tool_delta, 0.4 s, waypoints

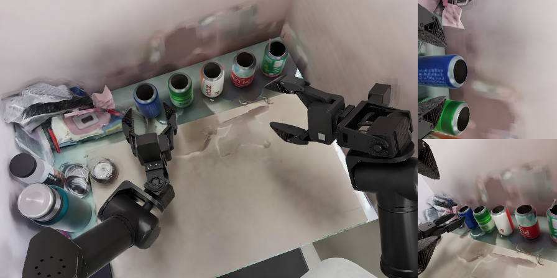R 122 745 320, -72 54 43, 21 77 -61, 86. L -160 919 392, -19 24 95, 98 0 20, 78. Camera 1023, 0 95 31, 100 0 0

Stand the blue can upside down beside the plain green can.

R500500500500500500499 L558522473503502500514
